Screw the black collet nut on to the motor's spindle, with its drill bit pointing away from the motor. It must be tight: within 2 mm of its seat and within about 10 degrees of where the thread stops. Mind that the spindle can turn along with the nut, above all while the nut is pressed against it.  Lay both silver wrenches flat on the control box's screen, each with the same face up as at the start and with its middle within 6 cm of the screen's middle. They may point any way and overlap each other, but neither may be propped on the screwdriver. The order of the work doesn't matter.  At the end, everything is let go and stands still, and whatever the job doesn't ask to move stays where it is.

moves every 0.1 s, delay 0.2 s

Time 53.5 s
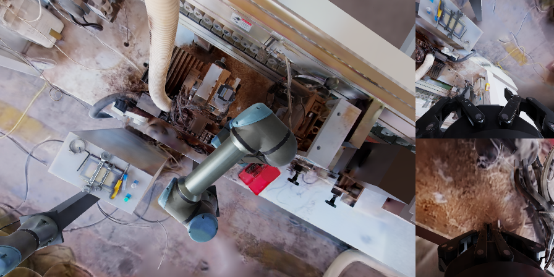C595 R554817242502600493503493400007 L290627219492588546401498487087

R505500500500479500493
R505500500500479500493
R505500500500479500493
R504500501500479500493
R504500501500479500493
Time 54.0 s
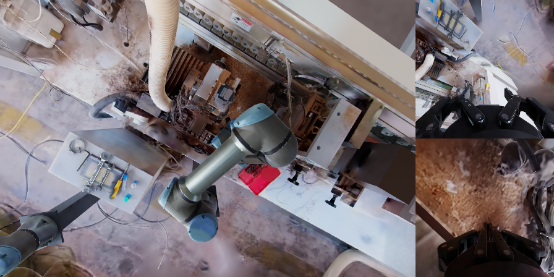C595 R557817242504600494536493407007 L290627219492588546401498487087

R504500502500479499493
R504500502500479500493
R503500503500479500493
R503500503500479500493
R503500504500479500493
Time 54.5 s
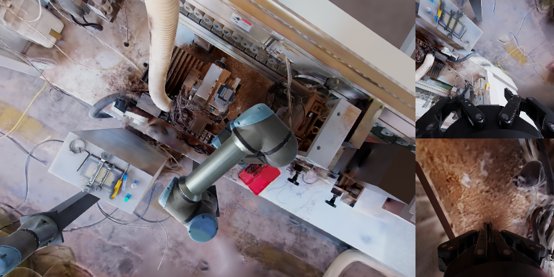C595 R558817243506600495562493422007 L290627219492588546401498487087

R503500504500478500493
R503500505500478500493
R502500505500479500493
R502500506500479500493
R501500506500479500493
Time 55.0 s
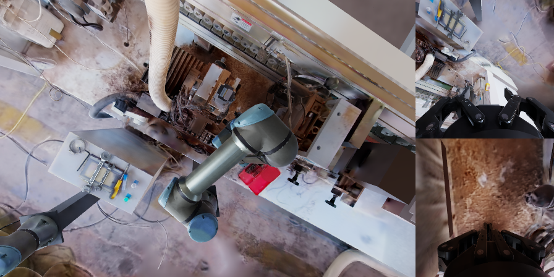C595 R560817245507600498585493448007 L290627219492588546401498487087

R502500507500479500493
R502500507500479500493
R501502505500487500493
R500504502500494500493
R499505500
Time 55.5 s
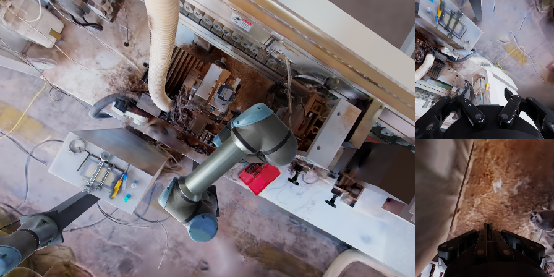C595 R561817248508600500597493478007 L290627219492588546401498487087

R500504500
R500502500500500500514
R500501500500500500513
R500500500500500500513
hold
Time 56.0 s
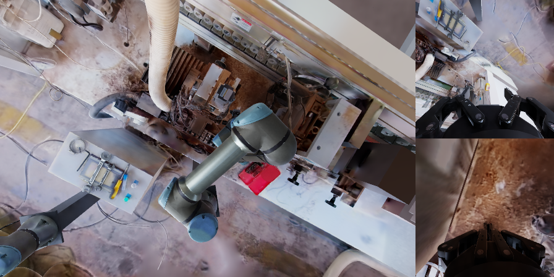C595 R561819248508600500598493481012 L290627219492588546401498487087

hold
hold
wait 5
R500496500500500500522
R500492500500500500522
R500488500500500500520
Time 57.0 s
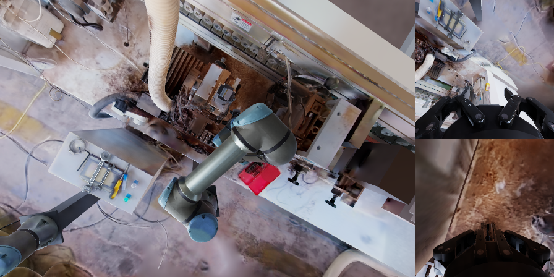C595 R561819248508600500598493481022 L290627219492588546401498487087

R500487500500500500508
R501488501
R502488503
R503489504
R504489505
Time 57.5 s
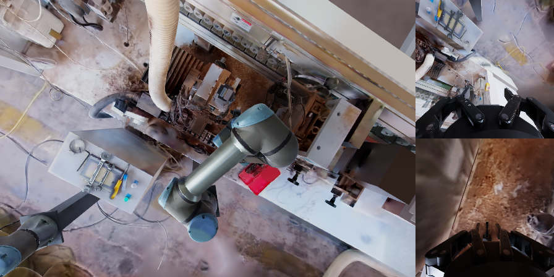C595 R561814248508600500598493481042 L290627219492588546401498487087

R503494503499478500500
R502497502497455500500
R500499501496439500500
R500500500495439500500
R501499501496440500500
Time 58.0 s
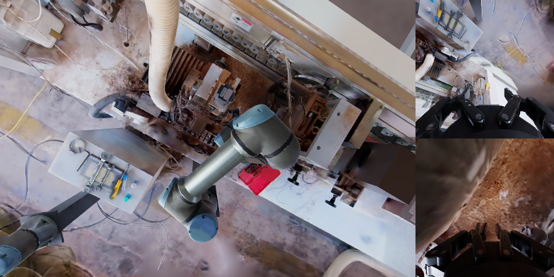C595 R562811250507600501599493516042 L290627219492588546401498487087

R501499500496439500500
R501499500496440500500
R501499500496439499500
R501499500496440499500
R500499501496439499500
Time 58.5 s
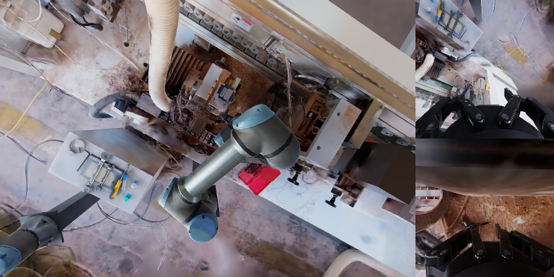C595 R562811250507600500542497591042 L290627219492588546401498487087

R499500499495440500500
R499500499495439500500
R499501499495439500500
R500500500496439500500
R499500499496440500500
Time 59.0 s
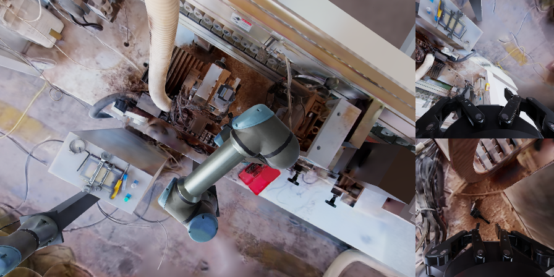C595 R562811250507600500448503585042 L290627219492588546401498487087

R499500499496440500500
R499501499497462500500
R500501499499484500500
hold
hold
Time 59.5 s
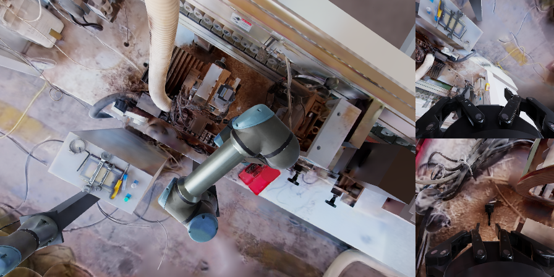C595 R562811250507600500402507520042 L290627219492588546401498487087

hold
hold
R498500494
R497500490
R496500486
R496500486
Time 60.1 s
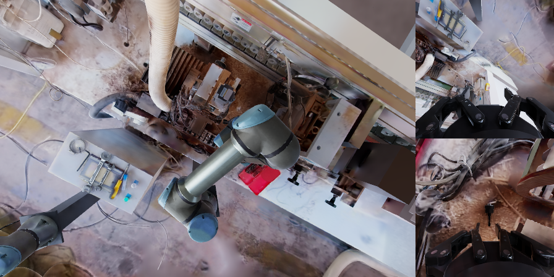C595 R562811249507600500402507520042 L290627219492588546401498487087

R496500486501501499500
R496500486
R496500486
R497499486
R497499486
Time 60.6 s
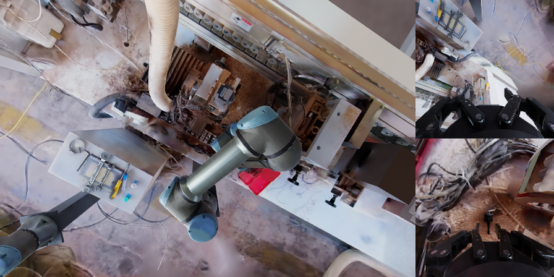C595 R560811242508600501402507521042 L290627219492588546401498487087

R496500486501500500500
R497503491
R499506496
R501508500
R501509500
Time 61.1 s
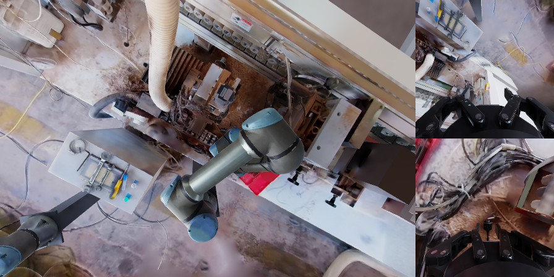C595 R558811237508600502402507521042 L290627219492588546401498487087

R501509500
R500509501
R501508501
R500508501
R501508501
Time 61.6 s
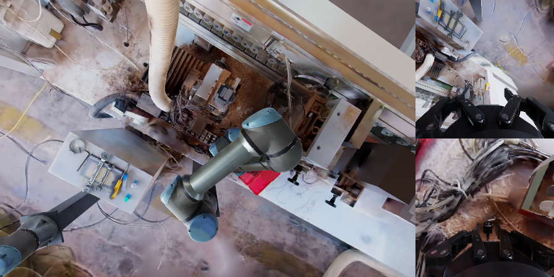C595 R558816237508600502402507521042 L290627219492588546401498487087

R501508501
R501507501
R500505500
R500503500
hold
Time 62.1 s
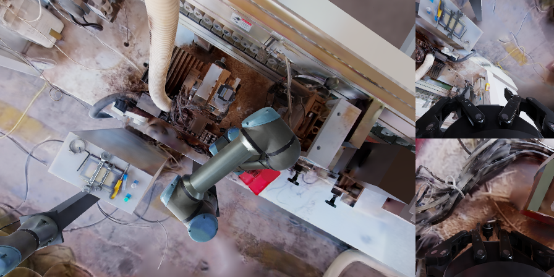C595 R558819237508600502402507521042 L290627219492588546401498487087

R501500501500500500460
R501500501500500500460
R501500501500500500460
R501500501500500500471
R501500501500500500471
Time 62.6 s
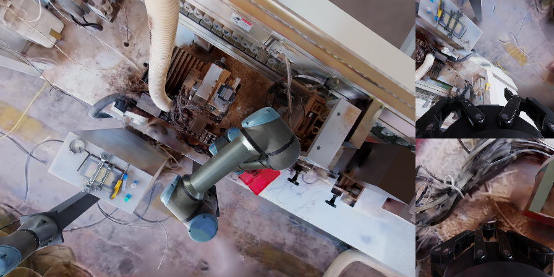C595 R558819237508600502402507521029 L290627219492588546401498487087

R500500501500500500471
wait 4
R500494501
R500489501
R501483501
R501483501
R501483501
R500484501
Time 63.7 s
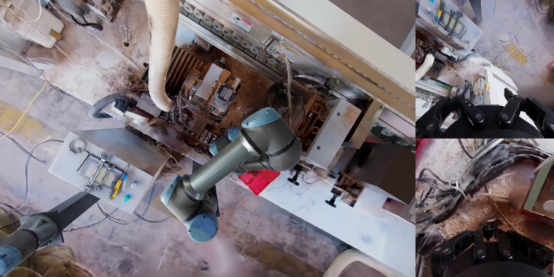C595 R558816237507600502402507521029 L290627219492588546401498487087

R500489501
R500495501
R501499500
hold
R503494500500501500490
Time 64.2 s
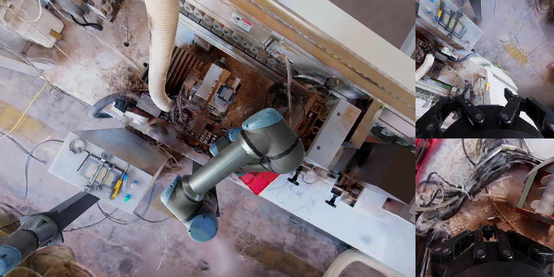C595 R558811237508600502402507521029 L290627219492588546401498487087

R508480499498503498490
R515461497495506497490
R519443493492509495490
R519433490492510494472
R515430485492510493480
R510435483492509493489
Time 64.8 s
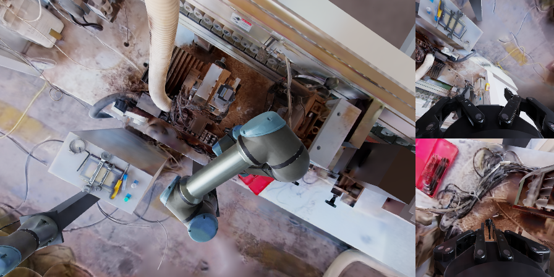C595 R564793234512599492405514530012 L290627219492588546401498487087

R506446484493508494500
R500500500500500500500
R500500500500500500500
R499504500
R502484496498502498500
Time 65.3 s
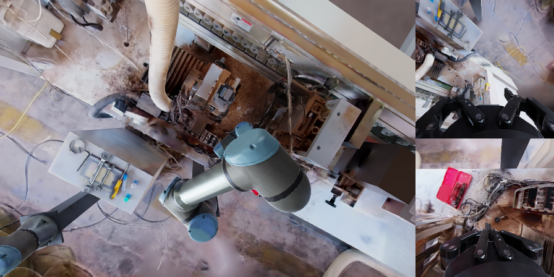C595 R566777230517597485409521536001 L290627219492588546401498487087

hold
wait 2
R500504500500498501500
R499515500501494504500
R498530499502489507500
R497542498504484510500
